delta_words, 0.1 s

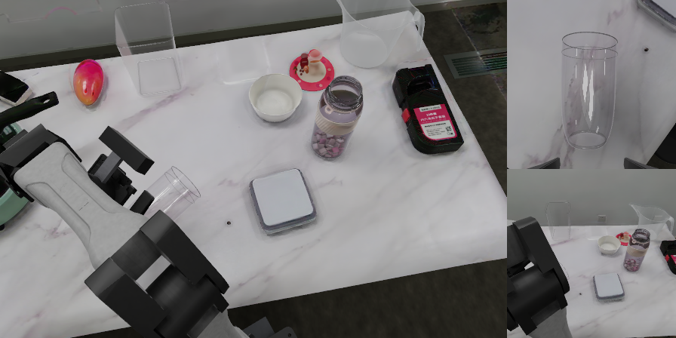R -242 697 237, 28 94 20, 74 -8 -66, 73. Camera 804, 0 89 45, 100 0 0

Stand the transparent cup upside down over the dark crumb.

R left 11 down 6 near 11 tipaway 11 cw 1 tipright 6 open 1
